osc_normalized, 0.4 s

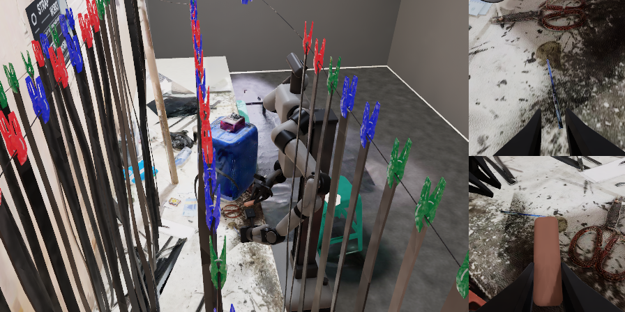R 168 57 75, 67 64 -37, 66 -74 -10, 23. L 234 256 64, 30 -74 -60, -95 -27 -15, 22. Camera 381 1594 1405, -6 -82 -56, -100 8 0

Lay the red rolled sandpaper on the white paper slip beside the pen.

[-0.011, 0.209, 0.058, -0.022, -0.182, 0.356, 1.00, -0.127, -0.071, 0.104, 0.190, -0.078, -0.364, 0.12]
